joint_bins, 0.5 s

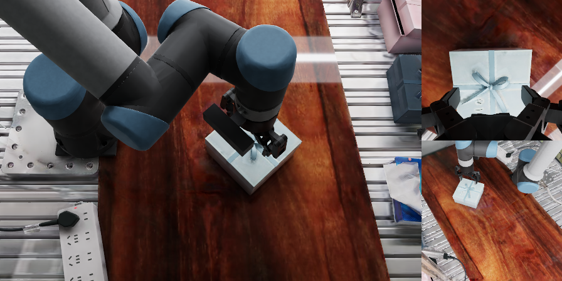R joints -213 -102 135 -123 -88 103, 363 -67 139, 2 3 -100, -69 73 1, 85. Camera 285 -351 818, 0 37 -93, 100 0 0

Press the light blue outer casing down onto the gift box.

107 107 123 154 136 106 255
